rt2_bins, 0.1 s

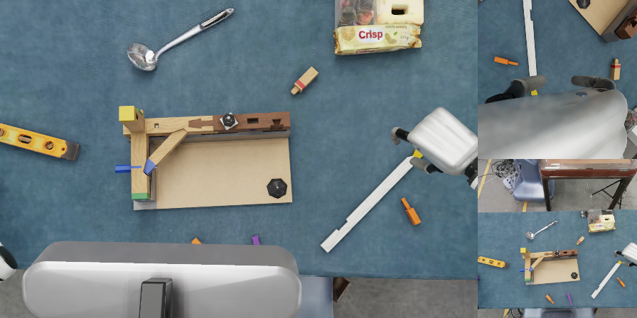R 384 -353 213, -2 28 -96, 72 67 18, 37, tips 3 96 121, -9 129 148, -17 78 93, -35 75 87, -51 83 81. L 336 524 23, 0 0 -100, 88 48 0, 27, tips -2 89 120, 19 116 149, 18 81 75, 34 84 74, 51 87 68. Camera 226 -42 1136, 15 0 -99, 0 -100 0

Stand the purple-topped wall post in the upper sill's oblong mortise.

0 128 128 128 128 128 128 154 128 128 128 128 128 128 128 128 128 128 128 128 128 128 128 127 128 133 128 128 128 255 128 128 127 128 128 128 128 128 128 128 128 128 128 128 128
